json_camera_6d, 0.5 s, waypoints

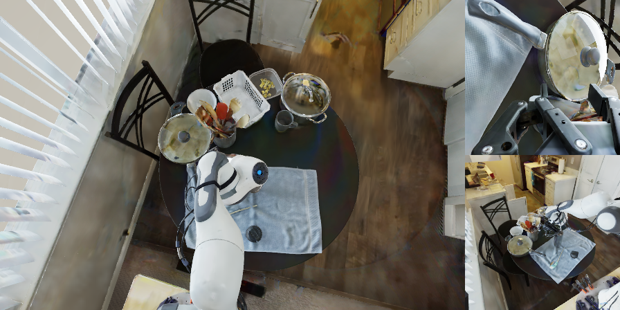R -82 23 1016, -50 -9 86, -44 -83 -34, 54. Camera 1228, -1 -26 -96
{"arm": {"position": [-0.082, 0.023, 1.016], "rotation": [-0.750, 0.544, -0.377, -0.437, -0.834, -0.336], "gripper": 0.054}}

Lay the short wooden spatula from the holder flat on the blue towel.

{"arm": {"position": [-0.053, -0.052, 1.052], "rotation": [-0.684, 0.607, -0.405, -0.314, -0.746, -0.587], "gripper": 0.055}}
